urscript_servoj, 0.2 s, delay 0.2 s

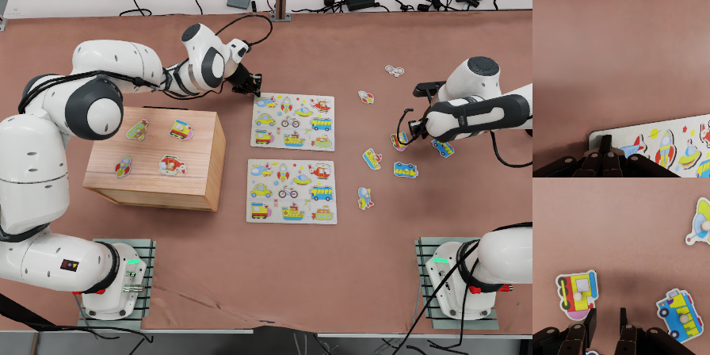R joints -1 6 9 -151 -4 155 7, 416 -460 58, -2 -1 -100, 7 -100 1, 29. L joints -11 52 -23 -90 -20 151 -6, 615 88 20, -1 -50 -86, -1 -86 50, 0. Camera -52 39 1041, 31 2 -95, 0 -100 -2
servoj([-0.0129, 0.0998, 0.1591, -2.6305, -0.0676, 2.7075, 0.1300]) # right
rq_move(172) # right
servoj([-0.1860, 0.9160, -0.3968, -1.5731, -0.3526, 2.6359, -0.1121]) # left
rq_move(254) # left

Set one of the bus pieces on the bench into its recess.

servoj([-0.1216, 0.0384, 0.0676, -2.7028, -0.0107, 2.7442, 0.0335]) # right
rq_move(171) # right
servoj([-0.1976, 0.9449, -0.3875, -1.5577, -0.3455, 2.6463, -0.1122]) # left
rq_move(255) # left
